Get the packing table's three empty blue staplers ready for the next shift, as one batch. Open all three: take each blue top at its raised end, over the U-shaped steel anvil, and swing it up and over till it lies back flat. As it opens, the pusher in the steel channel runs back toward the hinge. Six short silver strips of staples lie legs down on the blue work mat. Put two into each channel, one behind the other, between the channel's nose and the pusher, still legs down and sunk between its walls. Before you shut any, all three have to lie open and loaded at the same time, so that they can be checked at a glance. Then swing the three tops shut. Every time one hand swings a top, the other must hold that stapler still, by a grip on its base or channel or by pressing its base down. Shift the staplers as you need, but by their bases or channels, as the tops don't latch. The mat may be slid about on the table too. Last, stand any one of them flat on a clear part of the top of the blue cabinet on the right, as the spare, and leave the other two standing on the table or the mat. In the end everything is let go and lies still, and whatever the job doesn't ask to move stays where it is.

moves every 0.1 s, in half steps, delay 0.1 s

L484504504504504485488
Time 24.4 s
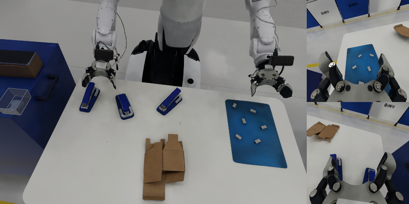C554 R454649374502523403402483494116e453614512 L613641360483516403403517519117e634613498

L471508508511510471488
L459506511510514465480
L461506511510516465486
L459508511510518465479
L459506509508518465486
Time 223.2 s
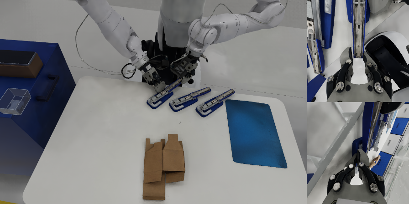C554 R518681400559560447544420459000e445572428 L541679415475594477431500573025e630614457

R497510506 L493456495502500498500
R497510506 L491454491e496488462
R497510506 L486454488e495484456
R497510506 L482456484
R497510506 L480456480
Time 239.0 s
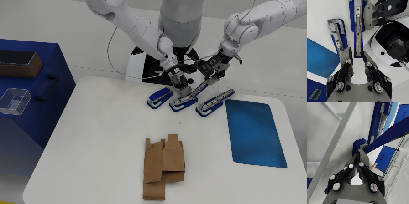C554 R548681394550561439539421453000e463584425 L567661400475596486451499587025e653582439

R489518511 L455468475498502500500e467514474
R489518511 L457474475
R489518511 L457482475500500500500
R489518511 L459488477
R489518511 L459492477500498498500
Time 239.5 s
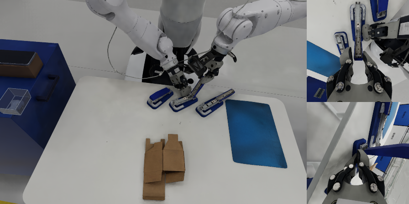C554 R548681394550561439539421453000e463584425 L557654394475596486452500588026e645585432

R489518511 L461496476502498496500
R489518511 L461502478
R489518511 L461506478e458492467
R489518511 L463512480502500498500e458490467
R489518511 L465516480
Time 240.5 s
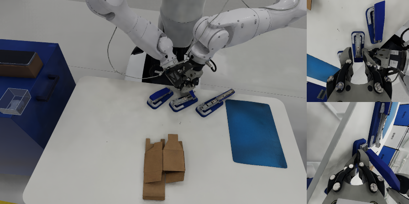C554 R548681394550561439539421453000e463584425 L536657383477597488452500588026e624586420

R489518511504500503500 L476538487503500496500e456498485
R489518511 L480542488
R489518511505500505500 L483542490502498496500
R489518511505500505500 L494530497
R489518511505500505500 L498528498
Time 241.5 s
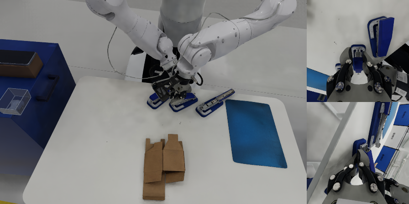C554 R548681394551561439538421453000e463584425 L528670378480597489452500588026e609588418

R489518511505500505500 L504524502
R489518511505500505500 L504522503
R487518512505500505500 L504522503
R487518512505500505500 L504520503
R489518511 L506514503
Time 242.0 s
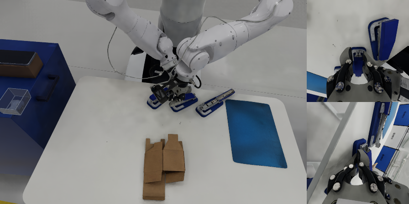C554 R548681394551561439538421453000e463584425 L527673378480597489452500588026e607590418

R489518511 L507510505
R489518511 L507508505
R487518512 L507508505
R487518512 L507508505
R489518511 L507508505
R489518511 L506508503
R487518512 L506508503
R487518512 L507508505
R489518511 L507506505
R489518511 L507506505
R487518512 L507506505
R487518512 L507506505
R489518511 L506506503502500498514
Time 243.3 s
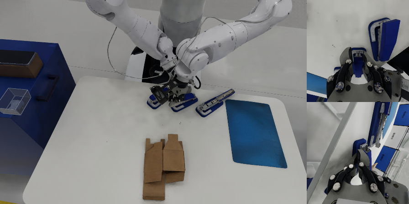C554 R548681394551561439538421453000e463584425 L526674378480597489452500588025e607590418

R489518511 L506506503502500498513
R487518512 L504504502502500498509
R487518512 L498494496
R489518511 L496494497
R489518511 L494494497
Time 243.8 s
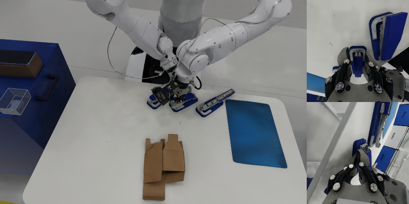C554 R548681394551561439538421453000e463584425 L528675379482598491452500587037e607590418

R487518512 L496496497
R491508507 L500490498
R495498505 L504482500
R491492507 L506470501
R491484509 L508464503
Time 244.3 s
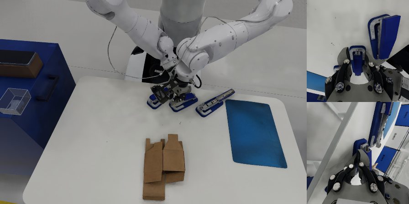C554 R547680394549563440540422451000e463583425 L528673379482598491452500588037e608589418

R493488505 L519458506498498502500
R496494500 L533456510
R494488503 L554468516498498502500
R493478507 L563480521496498502500
R493478509 L559490521
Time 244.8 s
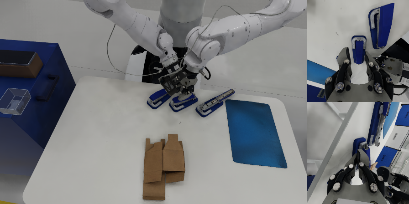C554 R546678396549564440540423451000e461581424 L536664381481598489451500587037e619586418

R503476506500498500500 L557494523498498502500
R510472503 L565496524498498504500
R512468501498496500500 L571500524
R524470497 L570500526498498504500
R533472492500496500500 L570502526
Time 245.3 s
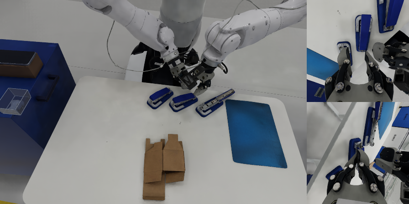C554 R548672398550564441542423452000e460578423 L550662386479597487449500586037e635584424

R541472491e510498497 L572504526498498502500
R543472487500496498500e512500497 L569504524498498502500
R547476486 L572504526498498502500
R547480486500496498500 L572506526500496502500
R544480485 L572508528500496502500
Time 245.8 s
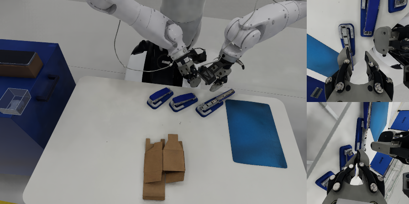C554 R558666396552564443543423453000e464577422 L569662392476596484447501585037e652579436

R542484483498496500500 L572510528498498504500
R542484483 L572510528
R541488485500496500500 L574512527500498502500
R539492485 L572512526e537478558
R533494486 L567514524500496500500e530480553
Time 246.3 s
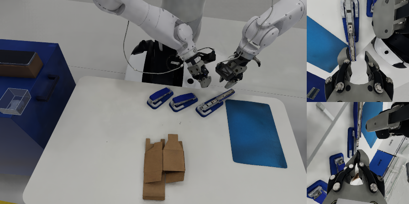C554 R568664393554564445545423455000e471577420 L587664397473595483446500584037e663572448

R529502489498498498500 L559514523498496502500
R523510493e513518507 L553514520
R517514494e511518507 L547516519500498502500
R512508497 L528510513
R508508497500498500500 L525514511
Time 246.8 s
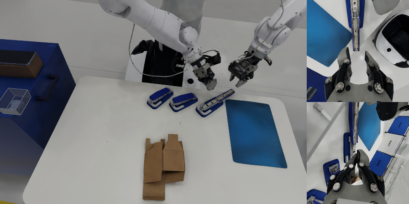C554 R574665391555563445545422456000e475579421 L599666401472594481444500583037e669567458

R504510498 L521516508
R502512498 L523518509
R500512500 L519514508
R500508500 L515512506
R500508500 L508514503
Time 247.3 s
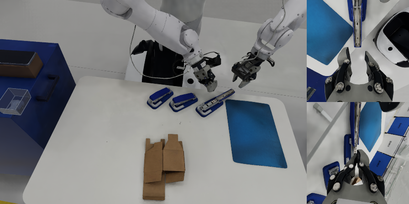C554 R574668391555563446545422456000e476581421 L603669402472594481444500583037e670566459

R502508500 L502516502
R500510500 L498518502500498500500
R500508500 L496516502
R500504500 L498510504
L500504502
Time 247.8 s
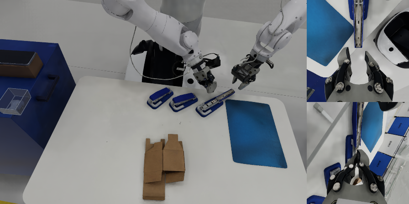C554 R575669391555563446546422456000e477582422 L604672402472594480443500582037e669567459

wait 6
R503512494500496500500 L498506500
R508524485 L498510498
R503536488 L496516497
R502540498 L495520495
R498538502 L494524497
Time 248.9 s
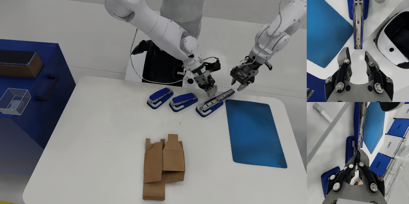C554 R576674389557563447546422457000e479584423 L603674402472594480444500583037e668569458

R498530502 L494524497
R498520500 L494522497
R500516502 L493520495
R500508500 L498512496
R500506500 L498508498
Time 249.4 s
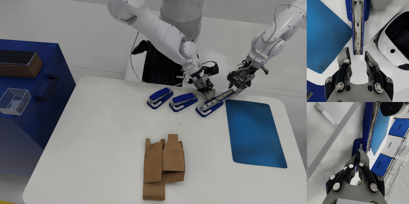C554 R576680389556563447546422457000e481588425 L601679401472594481444500583037e667573455

R500506500 L498510498
R498510502 L496512498
R497512504 L498510498
R493514507 L498506498
R491518509 L500504498
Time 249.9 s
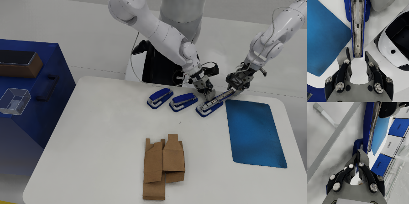C554 R576681389557562446545422458000e481588425 L601682400472594481444500583037e666574454

R491518509 L500502498500498500494
R491518509 L500500500500498500494
R491516509 L498500500500500502488
R491516509 L498500500500500502488
R491516509 L502500500500500500488
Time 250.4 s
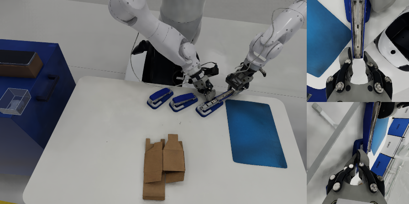C554 R576681389557561446545421458000e481589425 L601682400472594480443500582027e666574454

R491518509 L500500502500500500488
R491518509 L500500502500500500494
R491516509 L500500500500500500494
R489516509504498503500 L500500500500500500494
R489518509504498503500 L500500500500500500504
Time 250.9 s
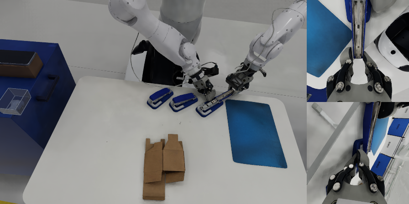C554 R576681389558561446544421458000e481589425 L601682400472594480443500582025e666574454

R489518509
R489516509
R489516509
R489516509
R489516509
R489516509
R489516509
R489516509
R489516509
R489516509
R489516509
R489516509 L500494500
R489516509 L500486502502500498500
R489516509 L500474500
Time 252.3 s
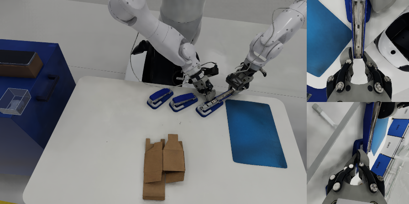C554 R576681389558561446544421458000e481589425 L601682400472594480443500582025e666574454

R489516509 L500466500
R489516509 L496460497502500498500
R489516509 L493456495503500496500
R489518509 L489454491
R489518509 L484454488502500498500
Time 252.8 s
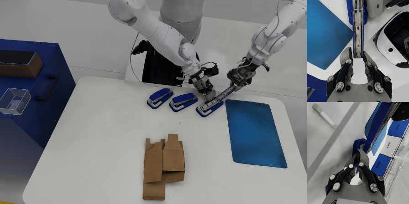C554 R576681389558561446545421458000e481589425 L600673400474595483443500582025e667571455

R489516509 L482456486502500496500
R489516509 L478458483
R489516509 L474460481502502498500
R489516509 L471460477502502498500
R489518509 L467462474
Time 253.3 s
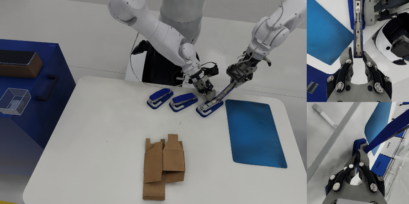C554 R576681389558561446544421458000e481589425 L596664398478597486443499582025e666570452

R489518509 L462464472498500498500
R489516509 L458468471500500498500
R489516509 L454470467
R489516509 L454478467500500500500
R489516509 L458484471502500498500
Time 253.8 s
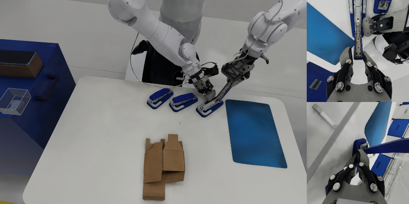C554 R576681389558561446544421458000e481589425 L588656392481597487443500582026e662573445

R489516509 L458490471e465526464
R489516509 L458494471502500498500e464524466
R489516509 L460500472
R489516509503500506500 L460504472502500496500
R489516509 L463508474
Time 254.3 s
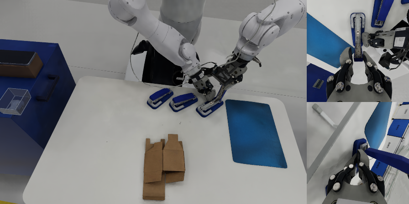C554 R576681389558561446545421458000e481589425 L579654385483598489443500582026e653578436

R489516509 L463512474503500496500
R489516509 L465518476503500496500
R489516509 L465520476503500496500
R489516509 L469524479e458500465
R489516509 L469528479503500496500e458496467
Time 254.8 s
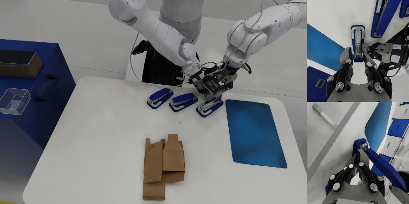C554 R576681389558561446545421458000e481589425 L570657379486598490443500582026e644581429

R489518509 L474532481503500494500
R489516509 L474534483503498494500
R489516509 L478538484
R489518509 L480540486503500496500
R489518509 L487528493
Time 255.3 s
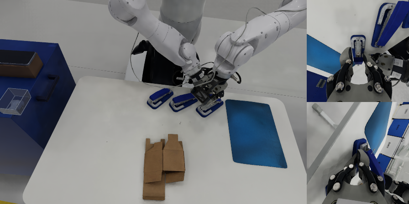C554 R576681389558561446545421458000e481589425 L563665374490599492443500582026e633582422

R489516509 L491526495
R489516509 L491528495e478498488
R489518509 L492528497502498498500e478496488
R489518509 L498518498
R489516509 L498516500
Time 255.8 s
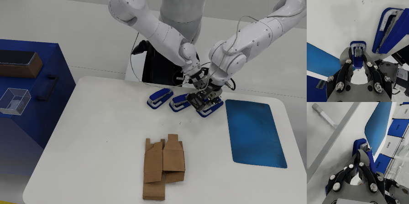C554 R576681389558561446545421458000e481589425 L560670372491599493443500582026e627583420

R489516509 L498516500502500498500
R489518509 L498518500
R489518509 L498520500
R489516509 L498520500502500498500
R489516509 L498516502
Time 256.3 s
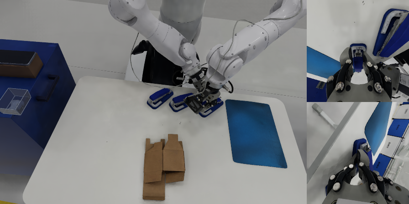C554 R576681389558561446545421458000e481589425 L559673372492599494443501582026e625584419

R489518509 L500510502
R489518509 L500506502
R489516509 L500504502
R489516509 L500504504
R489518509 L500502504
R489518509 L502502502
R489516509
R489516509
R489518509
R489518509
R489516509
R489516509
R489518509
R489518509 L500502502502500500514
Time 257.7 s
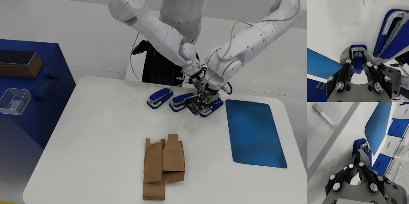C554 R576681389558561446545421458000e481589425 L559675372493600494443501582026e624585419

R489516509 L500502502502500500513
R493506507 L500490500500500500509
R496496502 L497476494
R491484509504500503514 L499464492
R488474514502500502505 L501458492
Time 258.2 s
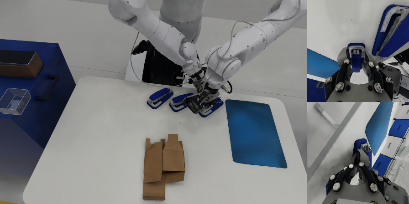C554 R576680389557563447547422457002e481587424 L559674374493600496443499582037e625584419

R479462511515502504513 L505444489
R471458508529504509509 L509434487
R467452494529506509524 L521430469496500500508
R465458490527506509518 L529434458496500502508e523454489
R473470491519504506511 L528450460498498502506e517456490
